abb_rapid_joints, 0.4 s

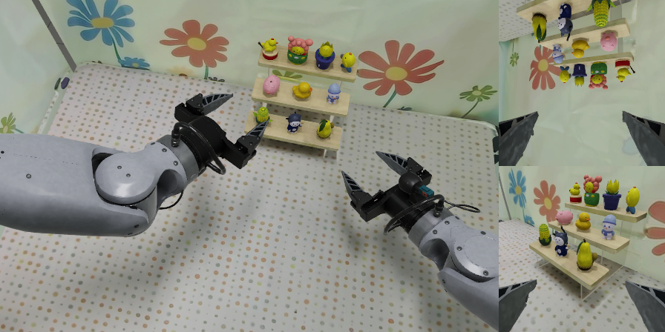R joints -32 -27 -16 -92 69 -25 1, 480 -149 126, 73 62 -29, 65 -76 0, 78. L joints -10 -40 50 -117 94 26 -32, 491 69 241, 82 -50 -29, 52 86 -1, 77. Camera 112 -3 819, 43 8 -90, 18 -98 0
T_ROB_R: MoveAbsJ [-32.3,-27.1,-15.5,-92.4,68.7,-25.5,0.8], vmax, fine, tool0;
T_ROB_R: g_MoveTo 77.5;
T_ROB_L: MoveAbsJ [-9.8,-40.0,49.8,-117.4,93.7,26.4,-32.2], vmax, fine, tool0;
T_ROB_L: g_MoveTo 76.9;

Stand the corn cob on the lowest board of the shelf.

Stop;
